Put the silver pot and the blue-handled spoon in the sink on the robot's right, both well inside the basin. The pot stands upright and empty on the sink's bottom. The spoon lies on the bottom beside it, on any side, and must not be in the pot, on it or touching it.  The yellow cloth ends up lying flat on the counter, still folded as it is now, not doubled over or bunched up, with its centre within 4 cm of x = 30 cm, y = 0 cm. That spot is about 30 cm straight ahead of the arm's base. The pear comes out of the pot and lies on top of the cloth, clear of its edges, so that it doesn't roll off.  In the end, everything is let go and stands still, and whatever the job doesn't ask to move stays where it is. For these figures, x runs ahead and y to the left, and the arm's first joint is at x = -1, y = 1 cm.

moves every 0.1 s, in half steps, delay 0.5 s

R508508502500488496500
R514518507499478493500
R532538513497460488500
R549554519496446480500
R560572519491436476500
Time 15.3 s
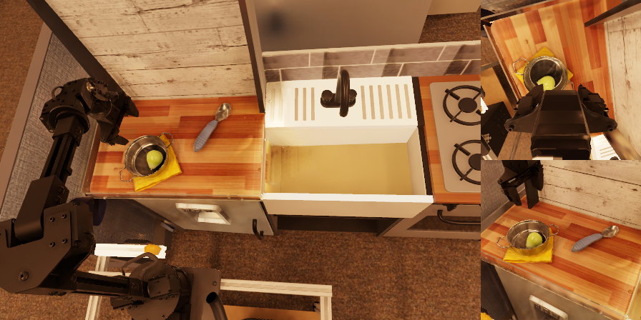C566 R418643329494599514469511406048

R558576518488428474500
R542564513488442479500
R526552506487452485500
R516540503493470492500
R508536502495488496500
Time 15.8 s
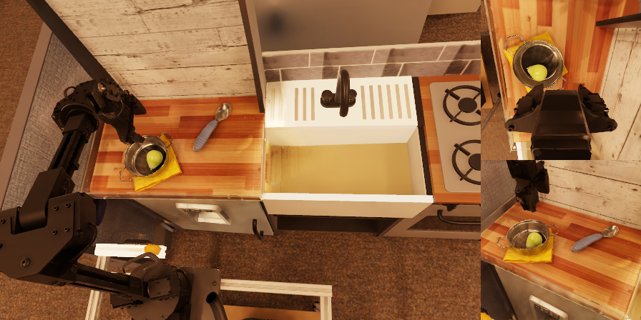C566 R425650332502599513516513402048

R506524501
R507514499
R506508501
R504508500
R504508500
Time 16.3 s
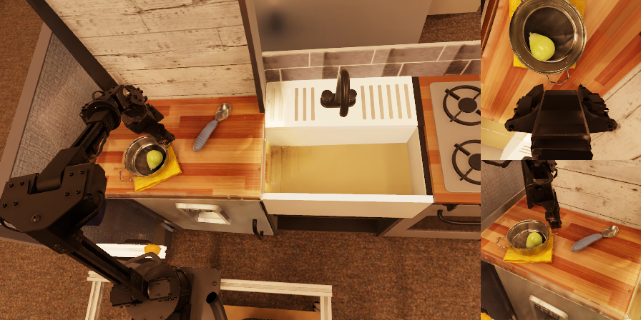C566 R431661335510599509552502414048

R504508500
R504506500
R503504499
hold
hold
hold
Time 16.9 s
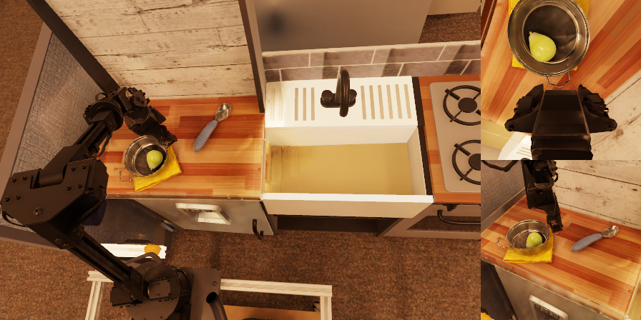C566 R431662335511599508552501415048

R500518500
R500538500
R500540496
R502530496
R501516498498502499460
R501506498500502500460
R498502499500502500463
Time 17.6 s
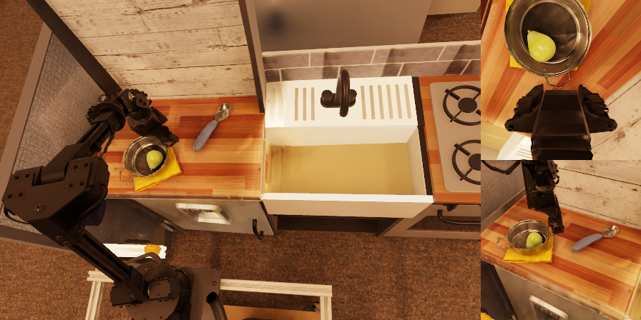C566 R432666335511599509554502416048

R498502499500502500463
R501502498500502500463
R498482499
R498462499
R500452500
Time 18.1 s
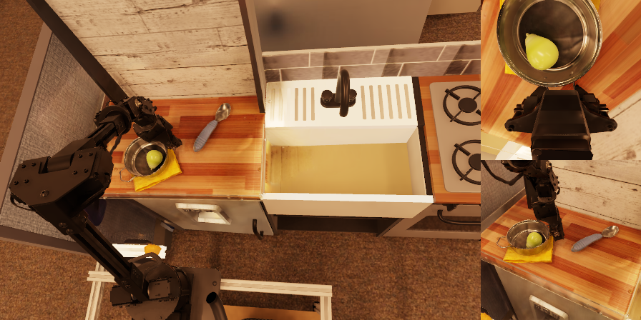C566 R432670335511599508554501416038

R498448504
R496464503
R497478507
R497488505
R497488507
R497488507
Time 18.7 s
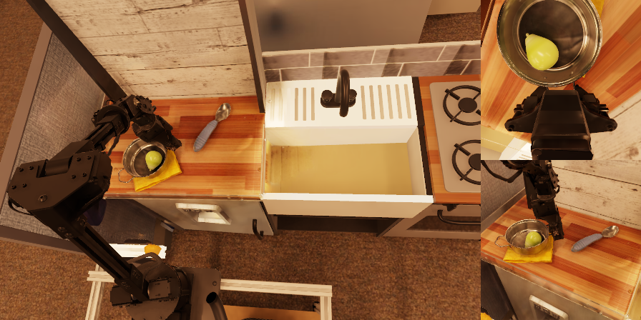C566 R433666333513599504553497415038

R498492504
R497494501
R499496502
hold
hold
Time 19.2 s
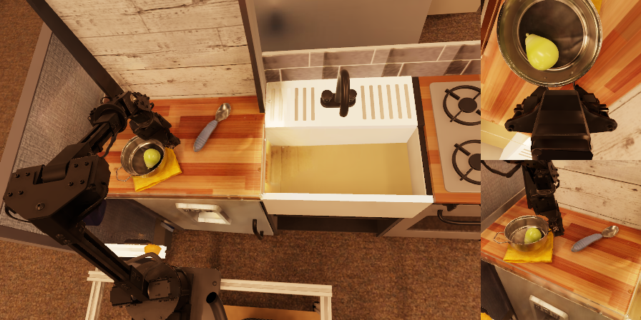C566 R433664333513599506553498415038

hold
hold
R515498496
R528498491500504500490
R557492483500512500490
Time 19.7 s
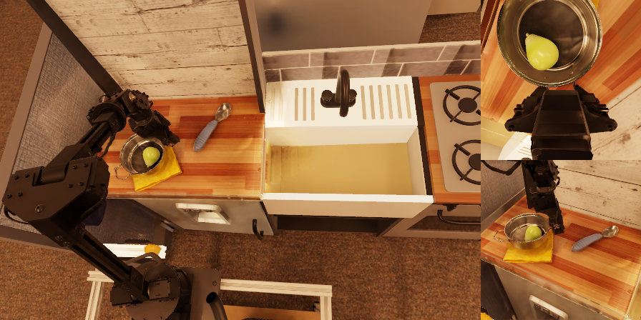C566 R433664334512599506553499415038

R582488477499516502490
R604488467497524501490
R617490462497534501490
R623490459496544503490
R623494459496548503490
R625496459498554504490
R623498460498556504490
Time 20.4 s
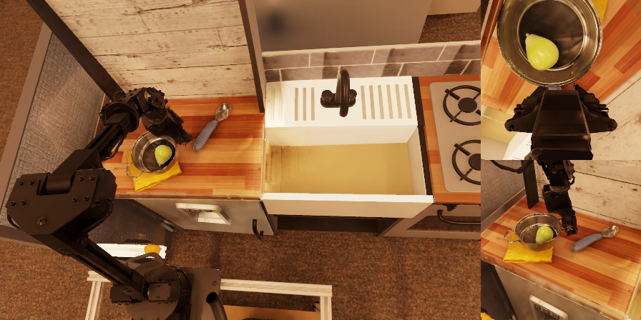C566 R446660332512599508547501412038

R624500466498562499490
R622506467498566499490
R624514466497566501490
R623520465496566500490
R620528466496560498490
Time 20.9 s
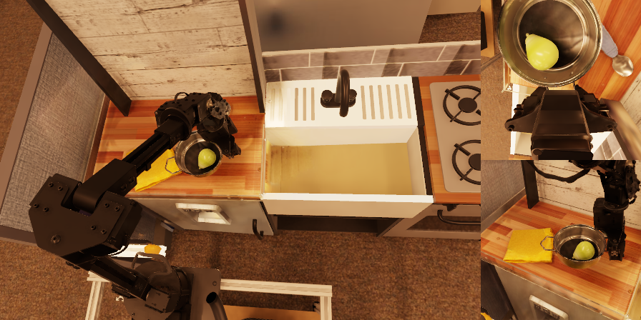C566 R475657323512599502511500401038

R614534470496552498490
R592546473496532500490
R579556478497516501490
R556586480496508503490
R543608485
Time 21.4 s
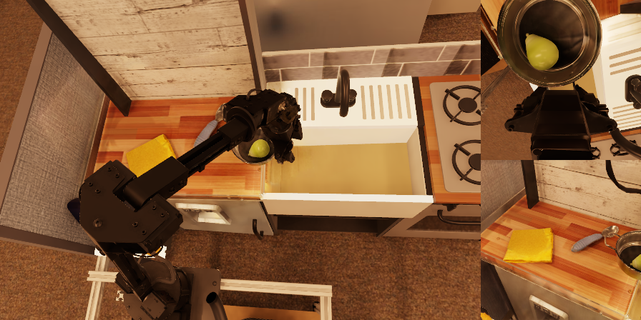C566 R503657318513599497457503410038

R526620488
R518622491
R509598491
R503580493
R503556493
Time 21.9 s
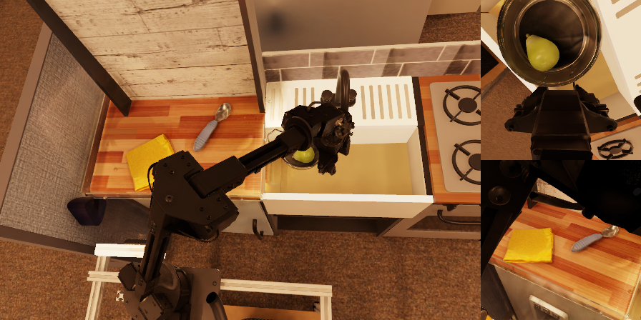C566 R520671314510599494442501419038

R504540495
R504528495
R503522495
R504514495499502497514
R505510494499500497511
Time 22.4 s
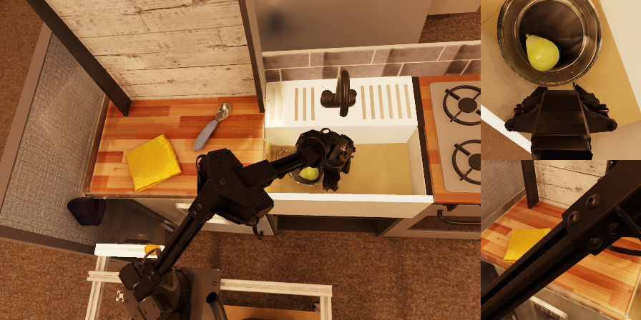C566 R521693313508599492443498418038

R504506495499500497510
R503508495
R503508495
R504506495
R503506495
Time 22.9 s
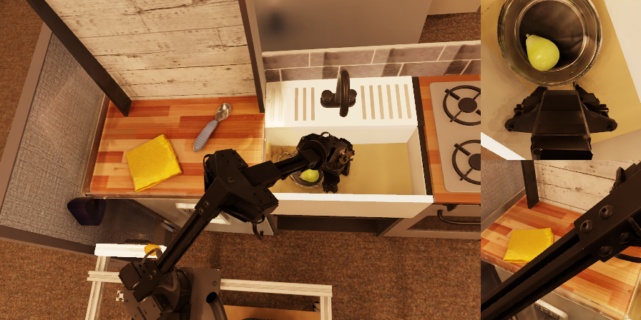C566 R521695314509599493443499418046

R500506496
hold
R498504499
hold
hold
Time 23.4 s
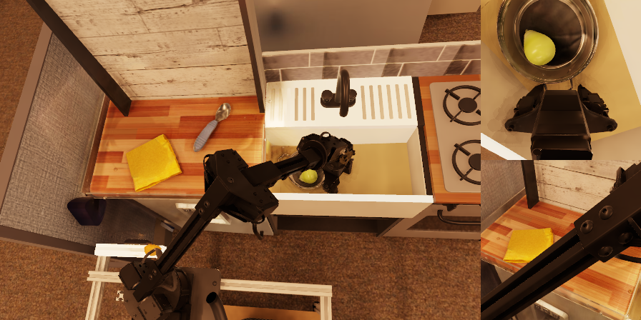C566 R522695313511599493443500418047

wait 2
R500484500
R500468500
R500432500502506501500
R496404503502512501500
R473386514507542499492
R444392525513570500493
R411412533513576501495
R385428547512574503500
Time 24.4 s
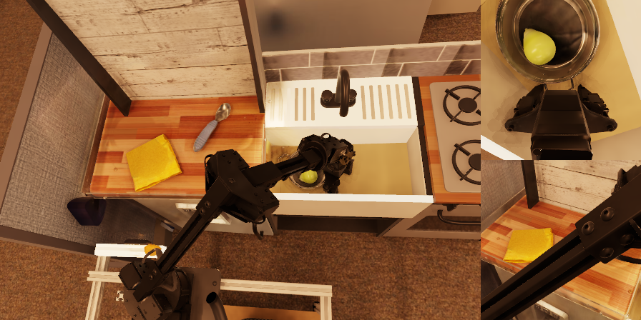C566 R523693313511599492442499418047

R367448552511568505500
R362462550509562504500
R361472547506552505500
R361478547506544505500
R361488547505548504500
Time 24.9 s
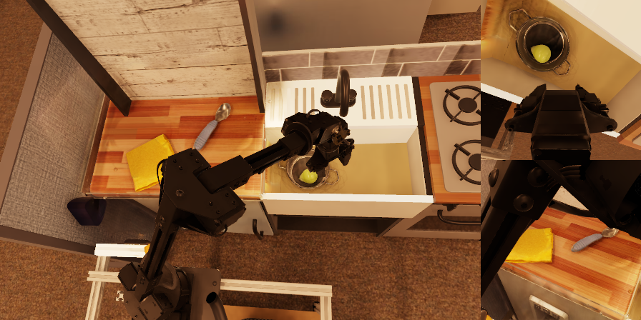C566 R511670317508600495405506469040

R357494545505550504500
R361500541505536504500
R368504537503522504500
R395504530503516504500
R416504523502514505500
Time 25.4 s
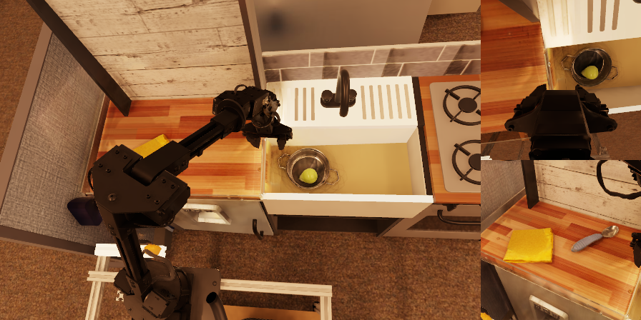C566 R480665329504600497404505527040

R451510515501510503500
R475516510
R487512505
R490506502
R491502500
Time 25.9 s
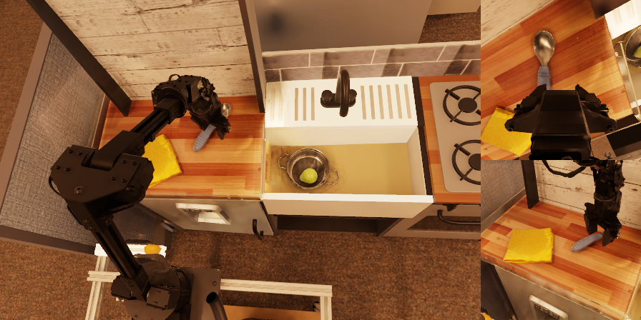C566 R454665337502600499416502554040

R490500502
R491500500
R491500500
R493500501
R496498503
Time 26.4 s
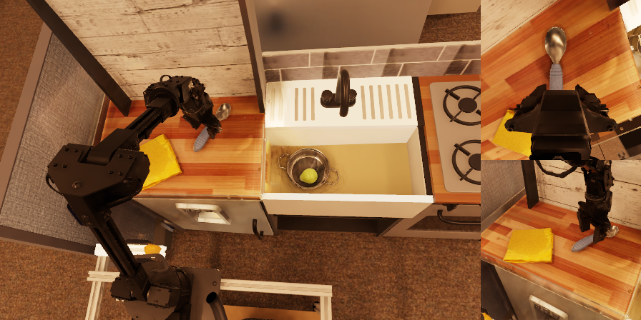C566 R451666338502600500416502555040

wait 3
R500520496
R500540491
R500540491
R501534489
R499520493497502501460
R501508494497502501460
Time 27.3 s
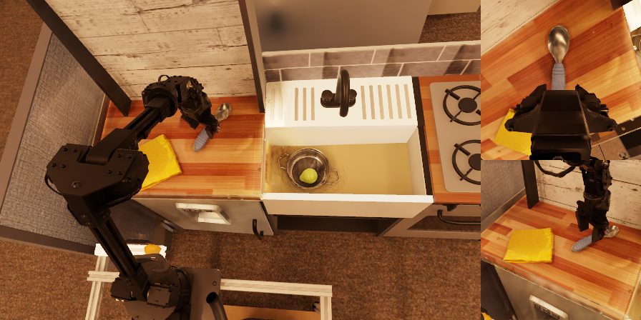C566 R451667339502600502416501555040

R501504494497500501474
R501504494497500501479
R503504493497502501479
R503502495499502502479
R501484494
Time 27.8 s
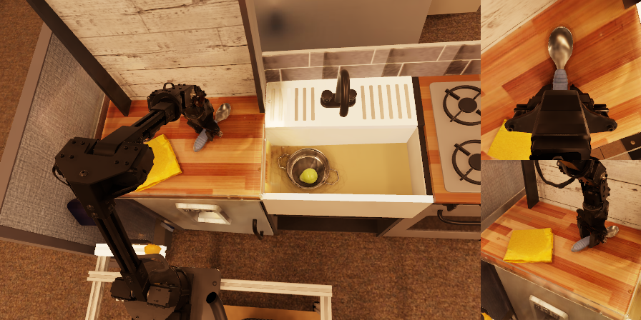C566 R451673339502600502416500555022

R500462496
R501450498
R501450498
R502464505
R502480505
R503490504
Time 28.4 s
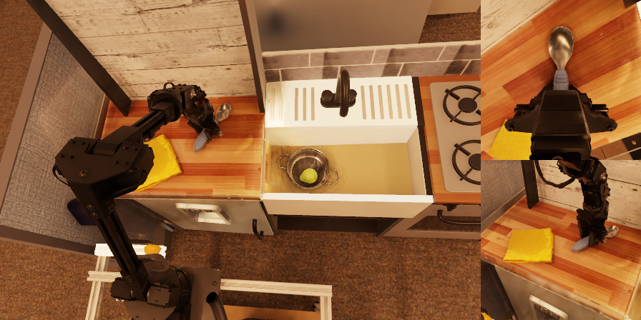C566 R450672338501600501417501555022

R503490504
R502490505
R503490504
R503492504
R500492504
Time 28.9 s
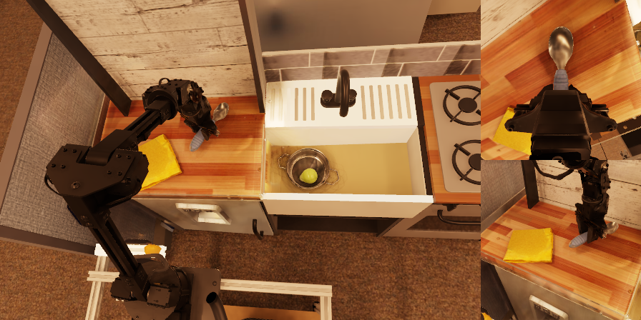C566 R450667337501600499417501555022

R501496503
hold
hold
hold
hold
R513492491
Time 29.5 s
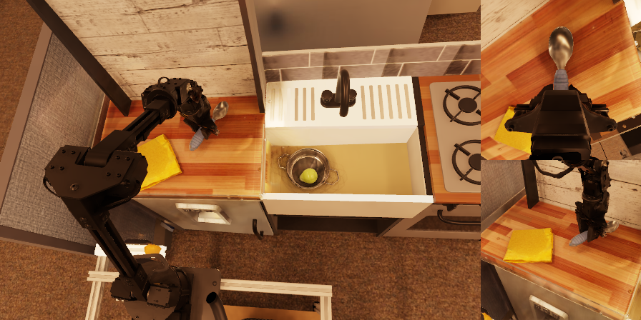C566 R450666337501600500417501555021

R526486481
R556482466
R588484453498506499490
R613494438498514499490
R627504436498516499490
R631514438497516501490
R632520440497518501490
R636534451498520499490
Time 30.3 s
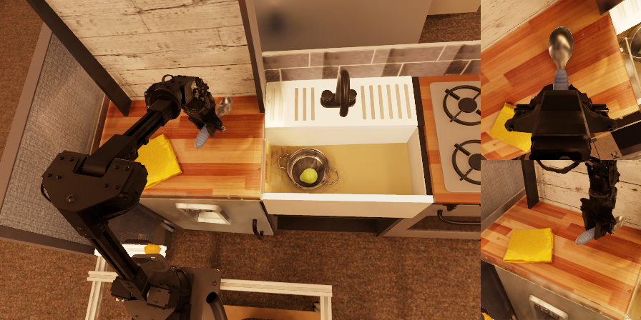C566 R459662334501600502416500554021

R637544467498518499490
R634558473497516501490
R629564475497516501490
R624572472496516503490
R619578472496514503490
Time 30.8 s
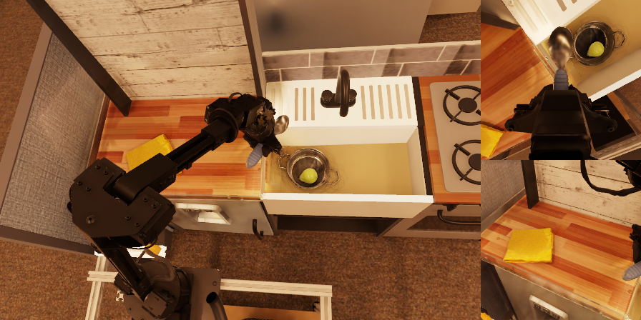C566 R489662322502600503422500563021

R609588474496512503490
R598594475496510503490
R566594478496506505490
R534588483498504504490
R510570487
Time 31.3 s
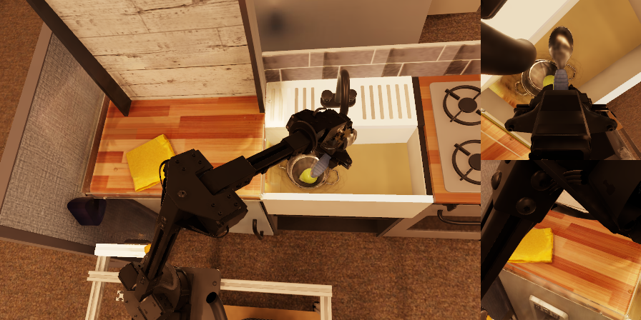C566 R521675318504600502429501571021

R502552492
R498534495
R502522496
R504514497500500500514
R502512496500500500511
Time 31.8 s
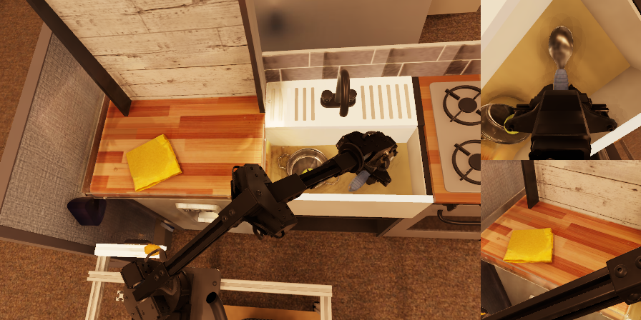C566 R536693315501600500433501574021

R500512496500500500508
R501510498
R500510496
R500510496
R502508496
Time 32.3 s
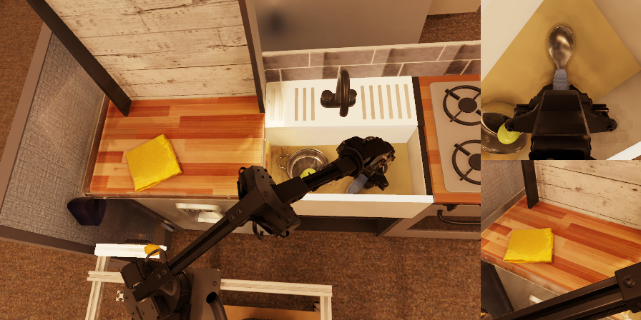C566 R536696315501600500433501574031

R498508495
R497504496
hold
hold
hold
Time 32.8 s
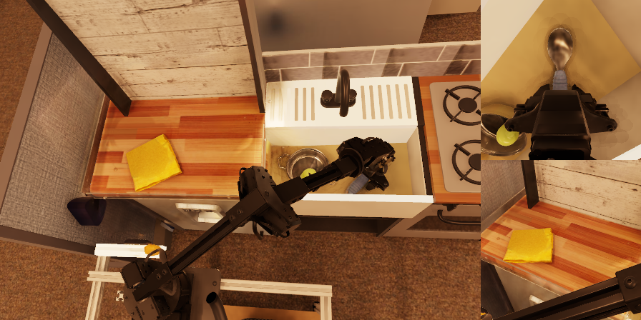C566 R536697315501600500433501574031

hold
R502484501
R500470500
R497442501
R496416503
R470400508500502500500
R439402513500504500500
R406416511499510502500
R383428522498510499500
